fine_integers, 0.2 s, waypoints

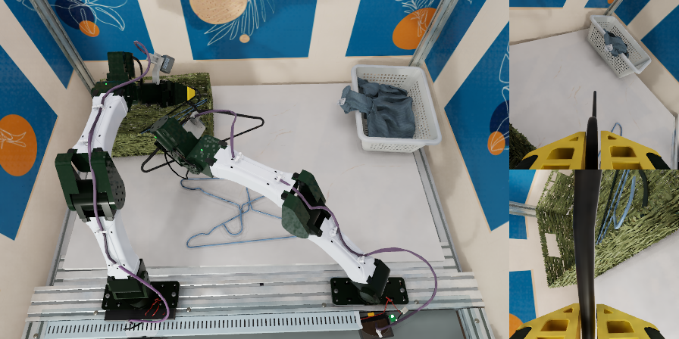R 383 236 203, 67 48 -56, -25 -56 -79, 7. L 486 171 274, 33 -88 -34, -66 -47 58, 6. Camera -167 -5 971, 50 0 -87, -2 -100 -1
38275,23581,20343,-21442,6961,-7111,740,48648,17108,27434,19373,-5447,8328,585

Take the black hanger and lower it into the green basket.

38151,23693,20059,-21451,6871,-7056,4236,48742,17110,27258,19340,-5429,8321,0
